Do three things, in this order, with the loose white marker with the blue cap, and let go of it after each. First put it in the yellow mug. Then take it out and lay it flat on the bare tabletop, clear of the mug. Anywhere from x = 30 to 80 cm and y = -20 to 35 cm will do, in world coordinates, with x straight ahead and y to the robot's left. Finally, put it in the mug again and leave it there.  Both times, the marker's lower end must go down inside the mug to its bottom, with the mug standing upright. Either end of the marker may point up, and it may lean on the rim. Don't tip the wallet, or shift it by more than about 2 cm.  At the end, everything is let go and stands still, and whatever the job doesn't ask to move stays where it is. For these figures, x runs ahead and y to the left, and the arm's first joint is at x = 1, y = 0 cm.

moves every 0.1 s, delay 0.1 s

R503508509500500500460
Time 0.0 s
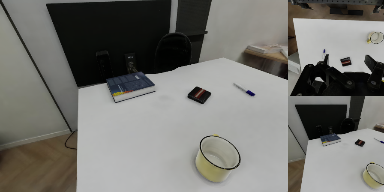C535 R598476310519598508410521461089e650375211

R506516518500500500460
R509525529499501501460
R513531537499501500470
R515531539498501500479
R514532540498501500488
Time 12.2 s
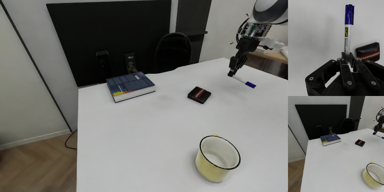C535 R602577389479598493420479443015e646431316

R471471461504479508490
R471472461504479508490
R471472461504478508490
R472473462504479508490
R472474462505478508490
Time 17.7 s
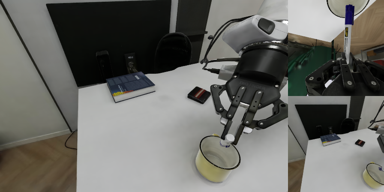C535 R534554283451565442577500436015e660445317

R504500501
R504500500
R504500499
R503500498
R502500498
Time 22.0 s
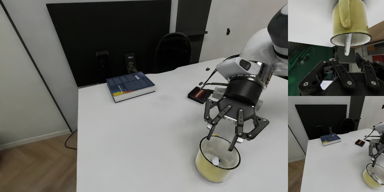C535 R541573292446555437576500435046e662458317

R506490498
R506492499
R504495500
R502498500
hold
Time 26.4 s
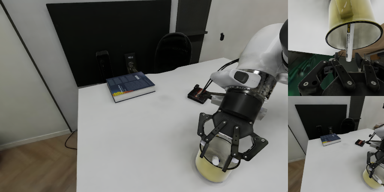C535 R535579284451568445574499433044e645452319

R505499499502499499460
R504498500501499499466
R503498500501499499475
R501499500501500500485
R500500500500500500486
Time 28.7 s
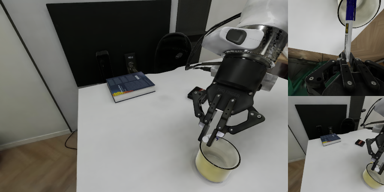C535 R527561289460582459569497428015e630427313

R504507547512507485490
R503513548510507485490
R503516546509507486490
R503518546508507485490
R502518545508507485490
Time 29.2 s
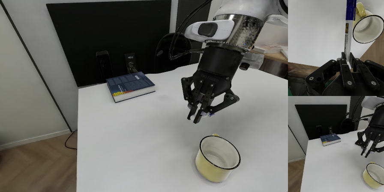C535 R527564308475594479562499421015e613415303

R502519544508507485490
R503521544508507485490
R504524543507507485490
R506528543507507484490
R506526531504505488490
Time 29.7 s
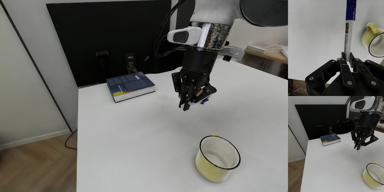C535 R526568325490599493555500416015e600417295

R507535527504505489490
R508544526504505489490
R510549527504505488490
R509545521503504490490
R508544515502503491490
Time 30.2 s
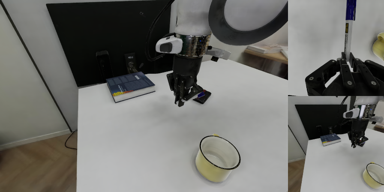C535 R526575335500600502550502413015e592424292

R509542510501502493490
R510539508500502493490
R511537507500502494490
R512534506499502494490
R512529504499501495490
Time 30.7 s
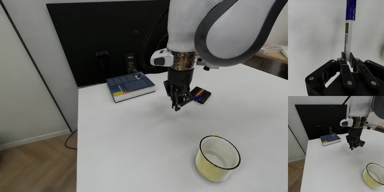C535 R525583339504600505548503412015e587432291

R512527502498501495490
R513526500498501495490
R513527499498501495490
R514528499498501496490
R514527499498500496490
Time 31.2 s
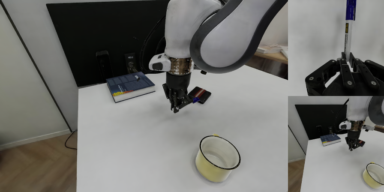C535 R525586340505600506547503412015e586435291

R514524499498500496490
R513521499498500496490
R513519498498501496490
R514518498498501496490
R514518498498501496490
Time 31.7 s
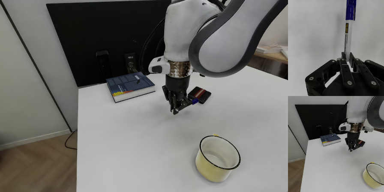C535 R525588340506600506547502412015e586438291

R512516498498500497490
R508512499
R503506500
hold
R500498501
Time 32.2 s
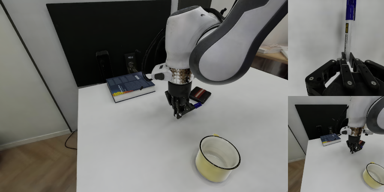C535 R529593339509599505547500412015e586441292

R500497500
R500498498
R500498497
R500498497
R500498497
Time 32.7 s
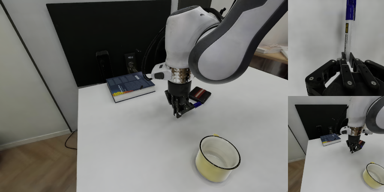C535 R528593340509600505547500412015e586441292

R501498498
R501498498
R502498499
R502498499
R502498499
R501498498
R501498498
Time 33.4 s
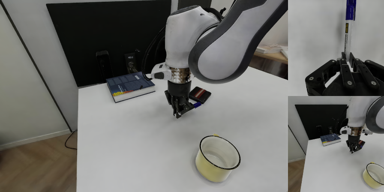C535 R528593340508600504547500412015e586441292

R501498499
hold
hold
hold
hold
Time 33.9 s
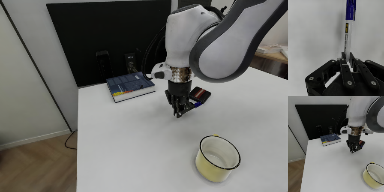C535 R528592339508600504548500412015e586440292

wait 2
R499511500500501501490
R498521500499500502490
R497527501499500503490
R495530502499500504490
R491528505499501504490
R489524506500501505490
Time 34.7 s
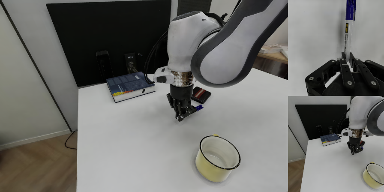C535 R531597338509600502548497412015e587443293

R488519506500501504490
R488516506501500504490
R489513505501500504490
R489512505501500504490
R490511505501501503490
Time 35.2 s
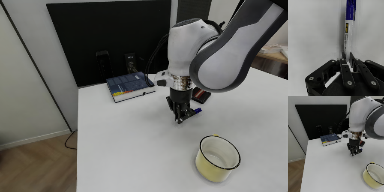C535 R530599338508600501548498412015e587446294

R490510505501501503490
R491510505501501503532
R491510504501501503532
R492508503501501503531
R494505502500501502523
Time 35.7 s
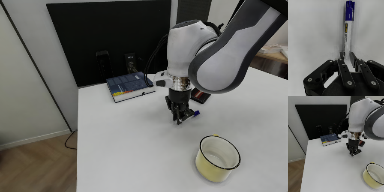C535 R528601339506600502548499412033e587447294

R496490501500501501514
R497476500500501501505
R498469500
R500466498
R504472495
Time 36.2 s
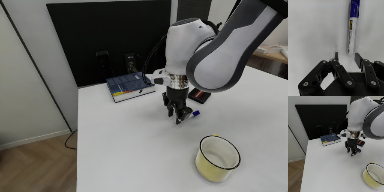C535 R525597341503600503547501412047e587447294

R508480492
R510487491
R510490491
R509491492
R508491493
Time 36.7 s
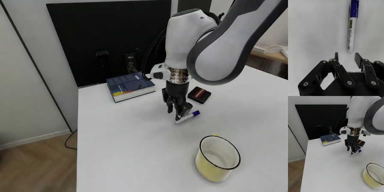C535 R526594341503600503548501412047e587443294

R506491494
R505493496
R503496497
R502499498
hold
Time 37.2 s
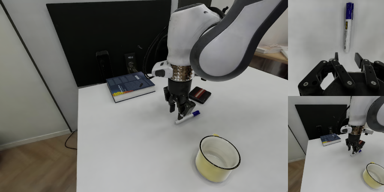C535 R527592339504600502547500412047e588440294

hold
R499502501
R499502502
R498501502
R498501502
R498501502
R498501502
R498501502
R498502502
R499502501
R499502501
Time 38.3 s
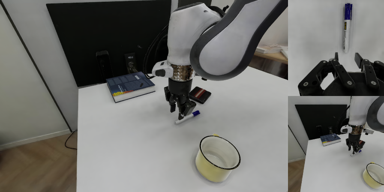C535 R527591339505600502547500412047e588440294

R499502500
R499503500
R499503500
R500502500
hold
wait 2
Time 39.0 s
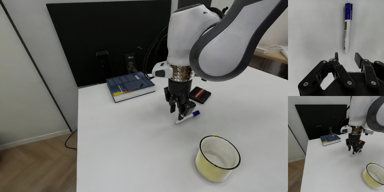C535 R527592339505600502547500412047e588441294

hold
R502508501501500499500
R505515501501500498500
R506516501
R506517503502500497500
R506516504502500498500
R505513505502500498500
R504512505
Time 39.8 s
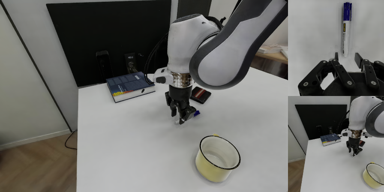C535 R529598339507600502546499411047e587445294

R504510505
R504509505
R504509505
R504509505
R503506504
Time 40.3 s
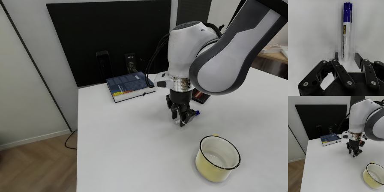C535 R530601339507600502546498411047e587448294

R502504504
R501502504
R501501504
R501501504502499499460
R502501504502499499460
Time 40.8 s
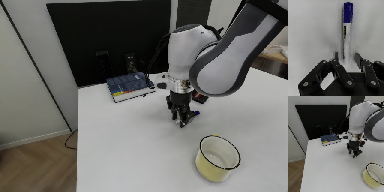C535 R530602339508600502546498411044e586449294

R501501503502499499460
R501500502502499500466
R500500501501500500475
R500500501501500500484
R500500501501500501486
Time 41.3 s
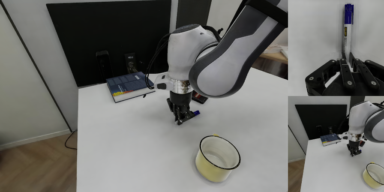C535 R531602340509600503546499411015e586449293

R500500501501499501486
R500500500500499500486
hold
hold
hold
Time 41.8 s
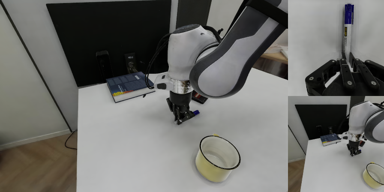C535 R531602340508600504547500412015e587447294

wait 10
R501488498499500501490
R501476497
R501457493496499505490
R502440489494498509490
R504427481491496514490
R507421474489494517490
R510423463487494520490
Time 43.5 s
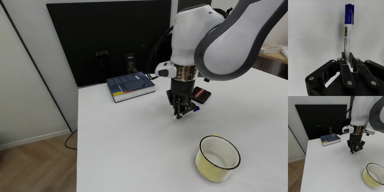C535 R528587337498600496548498412015e595436298

R512427454486493521490
R513437447486494522490
R514445443487494522490
R514456445488495521490
R514465448489495520490
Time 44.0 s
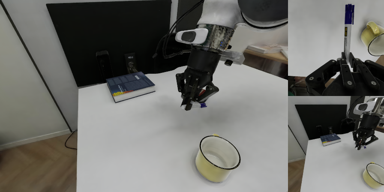C535 R529566319473593476556495417015e617421307

R512475461492497516490
R509480462491497516490
R506483460490497518490
R503488468492499515490
R504490469491499516490
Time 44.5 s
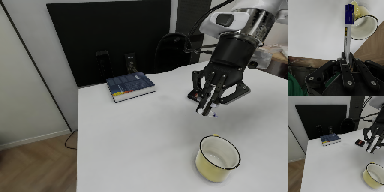C535 R532557303459583463562496422015e637422313

R504491470491499516490
R502492473492499515490
R501493475494500513490
R500495479496500510490
R500496481497500508490
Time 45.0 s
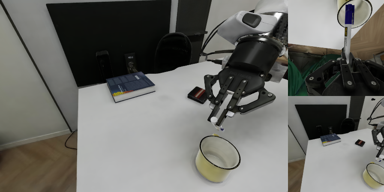C535 R534555294449572454564497424015e650430316

R500497484498500506490
R500498487499501505490
R500499493501501504490
R501500494501501503490
R501501494502501503490
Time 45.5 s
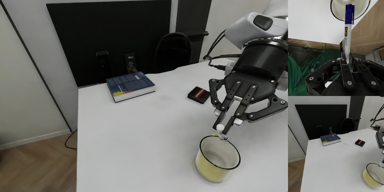C535 R533554288445567450565497424015e654435317

R501501493
R501501492
R502502494
R502502497
R503503500
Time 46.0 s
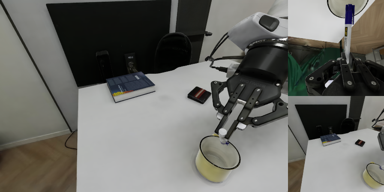C535 R533553285444566450565498424015e654436317

R503503501
R503503502
R503503501
R504503501
R504503501
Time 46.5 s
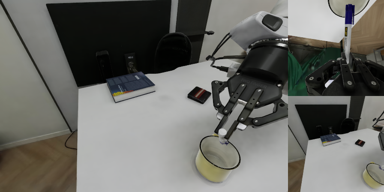C535 R533553285443566452565500424015e654436317

R503502501
R502501501
hold
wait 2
R501510501498500501490
R502521502497500503490
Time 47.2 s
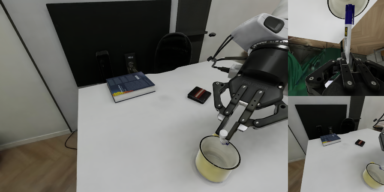C535 R534554285443567452565500424015e655438317

R503533504494500505490
R501538504492500508490
R498537503491500509490
R494532502491500509490
R492527501493500508490
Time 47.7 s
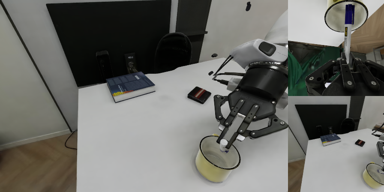C535 R537565287441563450565500424015e658446318

R491522500494500507490
R492516499495499505490
R493514498496499504490
R494512498497499503490
R495512498498499502490e495514499
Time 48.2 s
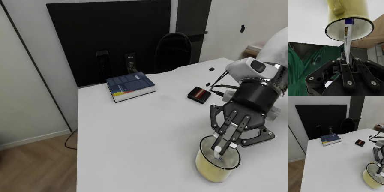C535 R536572288437557448564500423015e662458317

R495509497498498502490e495510500
R495509497498498501490
R495509496497499501490
R495509495497499500490
R495509495497499500490
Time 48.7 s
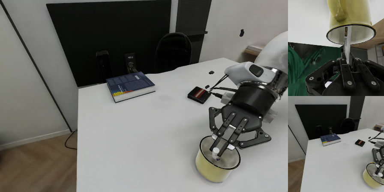C535 R537574288436557448564502423015e662460317

R495507495497499500490
R494506495497499500490
R494505495497499500490
R495504496497499500490
R495504496497499500540
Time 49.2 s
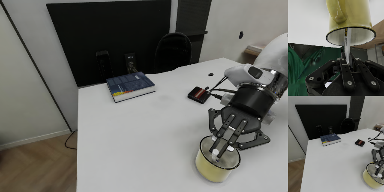C535 R536575288436557448564501423015e661461317

R496503497497499501540
R497502498498499501540
R498501499499500501540e495499501
R498499500499500500540e496497501
R499499500500500500540
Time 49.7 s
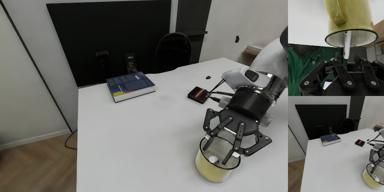C535 R536576287436555446564500423051e660462317

R499498500500499500538
R500498500500500500530
R500498501500500500521
R501498501500500500512
R501498501
